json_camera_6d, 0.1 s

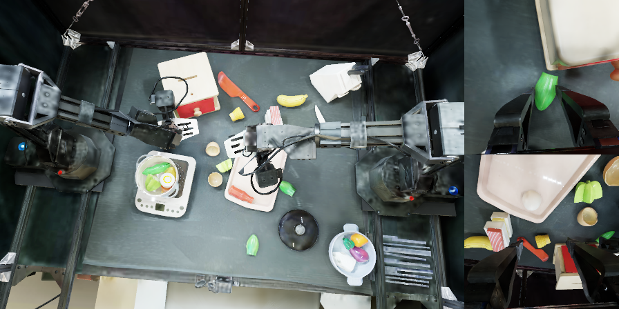R 48 -41 776, -6 0 100, -96 26 -6, 62. L -180 -80 892, -9 -21 97, 98 -17 5, 30. Camera 854, 0 -27 -96
{"right": {"position": [0.048, -0.041, 0.776], "rotation": [0.264, 0.964, 0.016, -0.963, 0.264, -0.062], "gripper": 0.062}, "left": {"position": [-0.180, -0.080, 0.892], "rotation": [-0.153, -0.963, -0.222, 0.984, -0.168, 0.051], "gripper": 0.030}}

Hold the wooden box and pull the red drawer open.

{"right": {"position": [0.048, -0.040, 0.776], "rotation": [0.263, 0.965, 0.015, -0.963, 0.263, -0.063], "gripper": 0.062}, "left": {"position": [-0.196, -0.071, 0.893], "rotation": [-0.131, -0.970, -0.207, 0.987, -0.147, 0.066], "gripper": 0.027}}
